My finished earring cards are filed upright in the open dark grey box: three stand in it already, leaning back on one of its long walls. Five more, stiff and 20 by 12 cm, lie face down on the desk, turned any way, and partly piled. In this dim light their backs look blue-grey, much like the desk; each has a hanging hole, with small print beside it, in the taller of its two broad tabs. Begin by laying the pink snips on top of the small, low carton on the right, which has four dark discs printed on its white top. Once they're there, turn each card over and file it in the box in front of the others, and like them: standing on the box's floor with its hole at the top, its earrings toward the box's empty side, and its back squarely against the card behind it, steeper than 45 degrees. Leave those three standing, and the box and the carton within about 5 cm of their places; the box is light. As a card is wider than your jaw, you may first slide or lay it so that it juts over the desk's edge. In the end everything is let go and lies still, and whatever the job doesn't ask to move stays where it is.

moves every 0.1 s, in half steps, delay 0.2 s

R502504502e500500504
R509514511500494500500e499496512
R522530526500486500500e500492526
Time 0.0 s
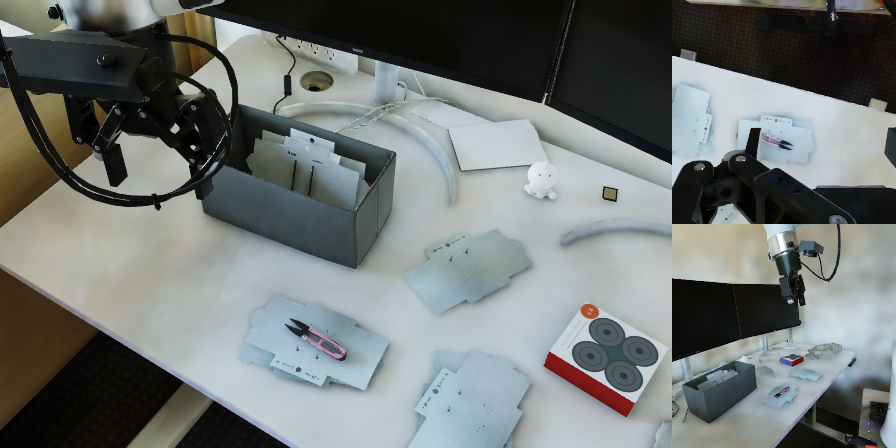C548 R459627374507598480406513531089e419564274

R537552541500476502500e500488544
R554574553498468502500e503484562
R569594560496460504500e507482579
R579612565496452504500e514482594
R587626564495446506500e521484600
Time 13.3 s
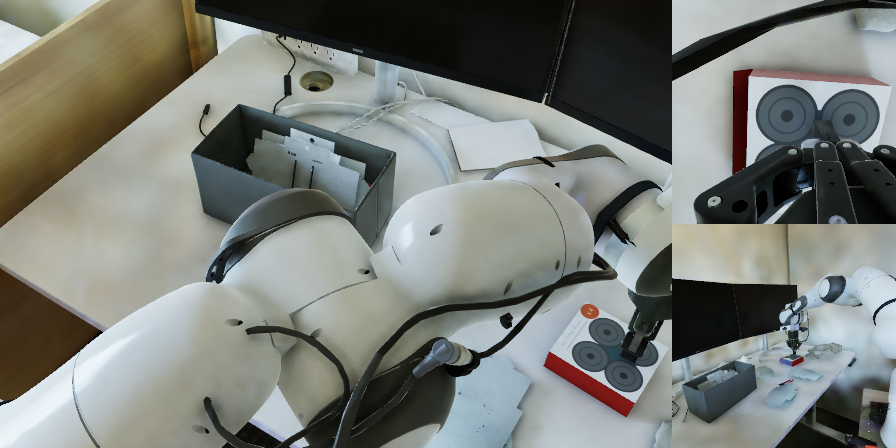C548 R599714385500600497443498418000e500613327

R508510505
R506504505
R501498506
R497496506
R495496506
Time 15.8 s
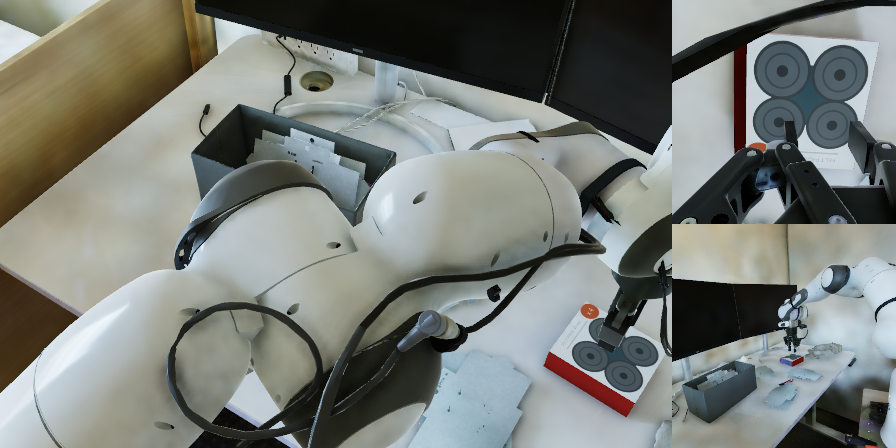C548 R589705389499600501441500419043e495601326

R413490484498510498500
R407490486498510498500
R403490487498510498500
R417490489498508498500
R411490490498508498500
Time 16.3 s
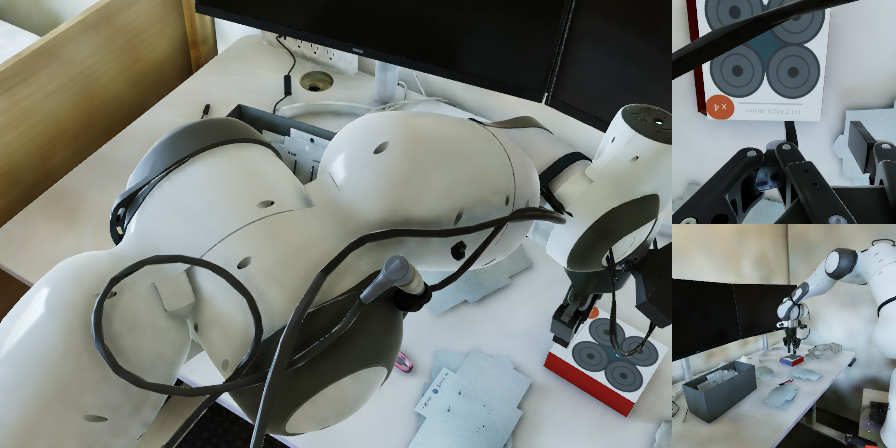C548 R576704389499600500439499421043e488591324

R406492492500508496500
R420492491500508496500
R413494490498508496500
R408494492498508496500
R420494493498508496500
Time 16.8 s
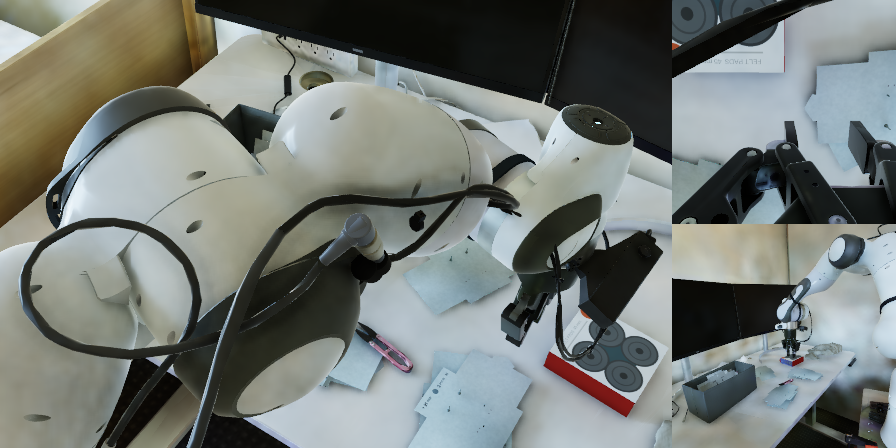C548 R561705389498600500437499422043e481583322

R416498495500508496500
R412500494500508496500
R424498493500508496500
R420502493498506496500
R416506495498506496500
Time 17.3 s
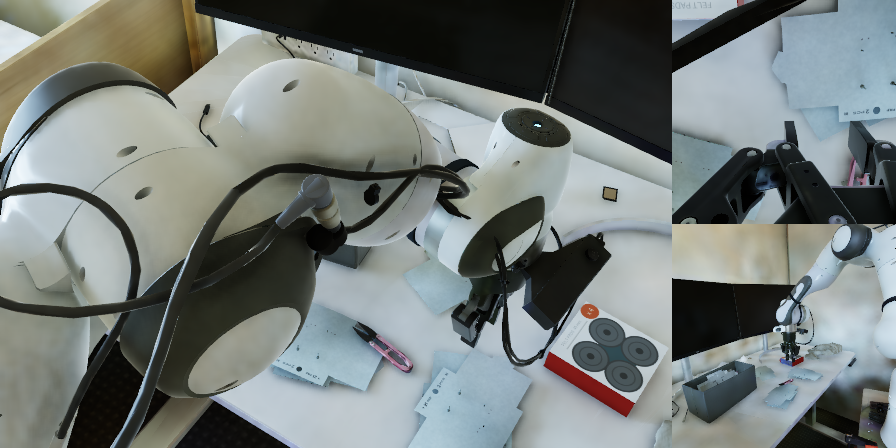C548 R546707390498600500435499424043e474577322

R428504496500506496500
R430512496500506496500
R436514496501506494500
R442516495501506494500
R452512496501506494500
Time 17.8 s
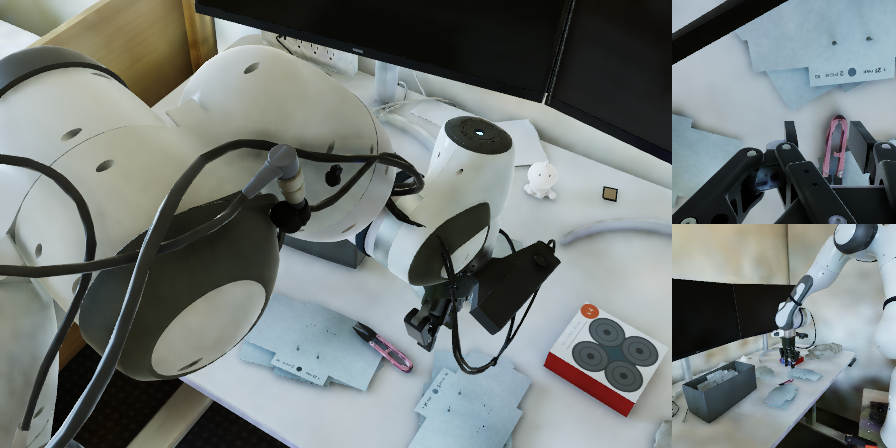C548 R533710390497600499435498424043e469574322

R466510495500504496500
R476508496501504494500
R484508497501504494500
R486508499499504494500
R490506499499504494500
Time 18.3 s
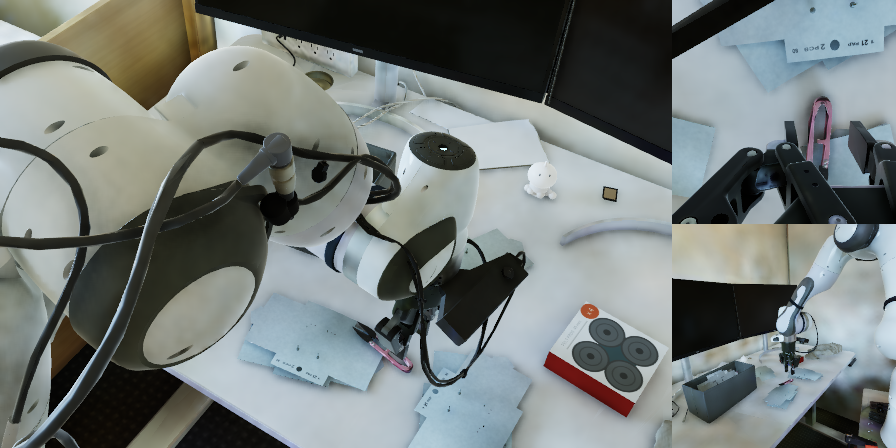C548 R525715390497600500434498425043e468574322

R494508499499502494500
R498510498499502494500
R502510498499502494500
R506510499499502494500
R508510499499502494500
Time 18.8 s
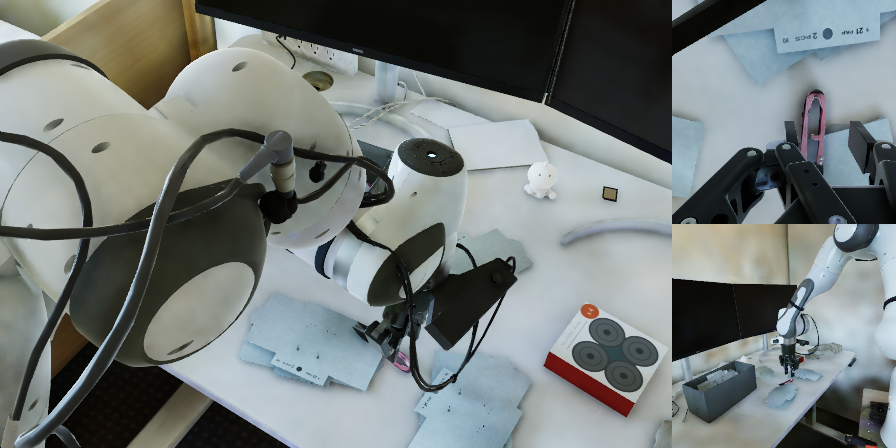C548 R522716390497600500433498426043e467574323

R508510501
R508508499
R508506499
R508504499499500494500
R508504499499500494500
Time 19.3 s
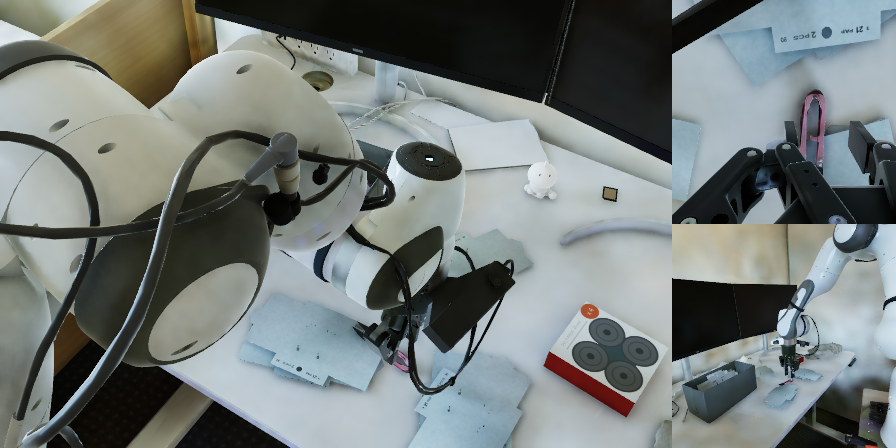C548 R522718390497600500433498426043e468574323

R510502499499500494500
R506502499
R504502500
hold
hold
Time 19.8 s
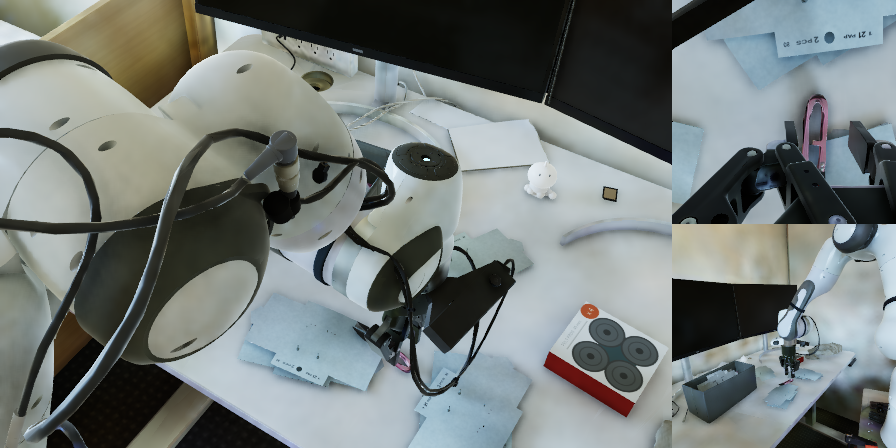C548 R523718390500600500433500426043e468574323

hold
hold
R498512502500498500491
R495522506500498500491
R493524505500498500494
R496526504
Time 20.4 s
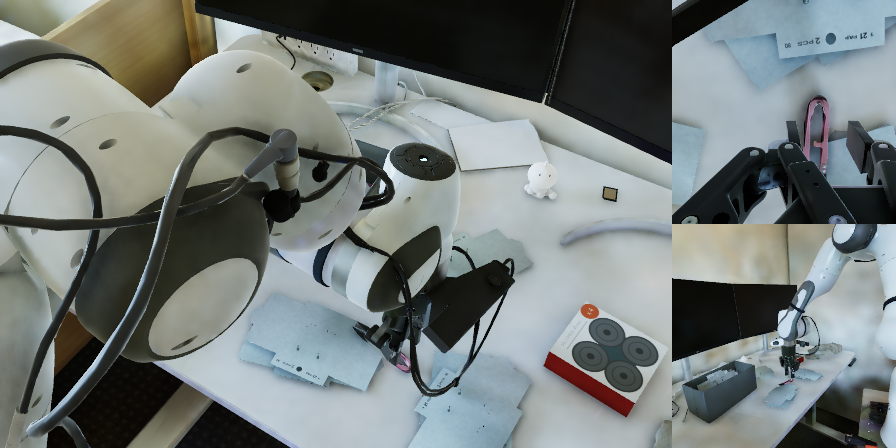C548 R523718390500600500433500426037e468574324

R498524502
R500522502
R502516502
R502516502
R502516502
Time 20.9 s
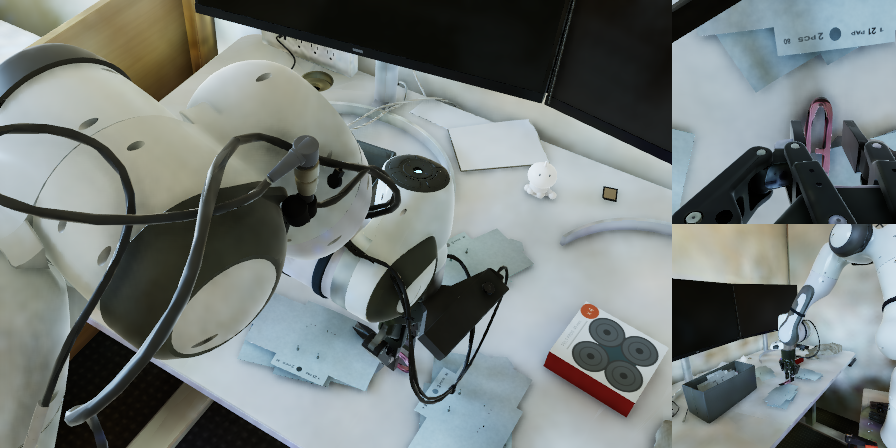C548 R522723390500600500434500425033e470576325

R504512504
R504510504
R504508504
R504506504
R504502504
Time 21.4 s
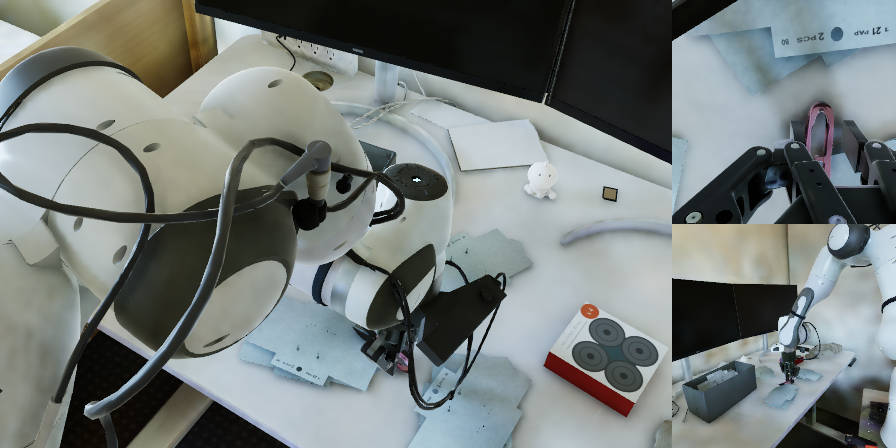C548 R522726390500600500434500425033e471577326

R504502504
R506500505
R506500505
R506500505
R504500504
R504500504
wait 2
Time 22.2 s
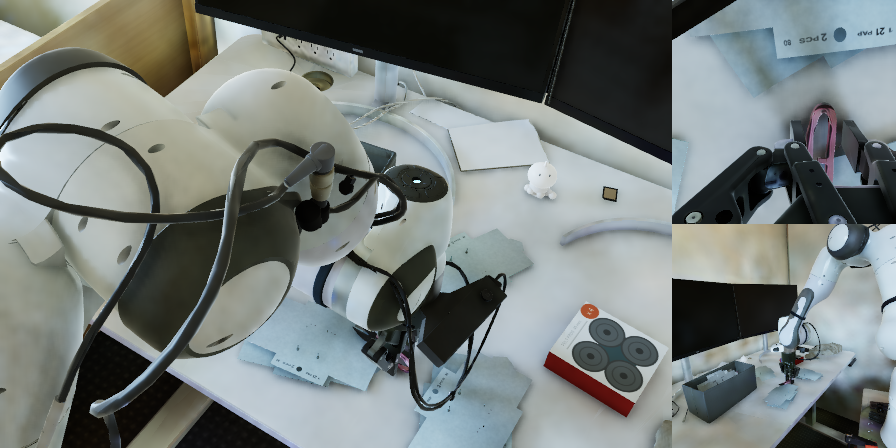C548 R522726390500600500434500425033e472578327

hold
hold
hold
R498498498500500502467
R498498498500500502467
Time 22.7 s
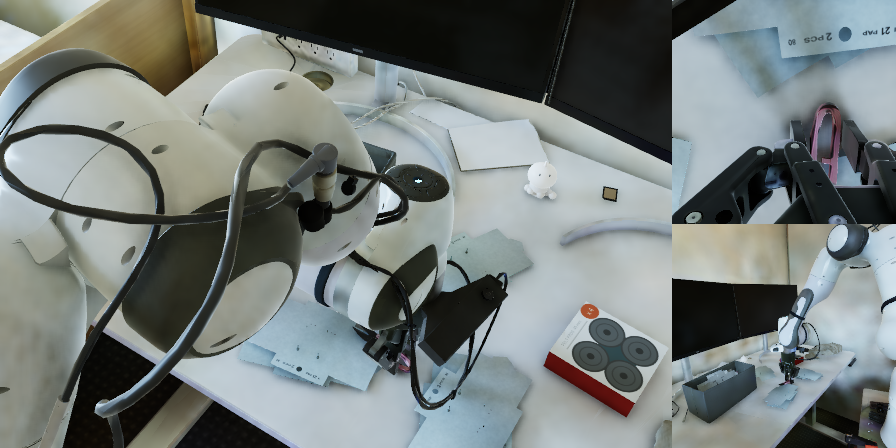C548 R523726390500600500434500425033e472578327

R498498498500500502470
R498498498500500502481
R498500498500500502482
R498500498500500502482
R498500498500500502482
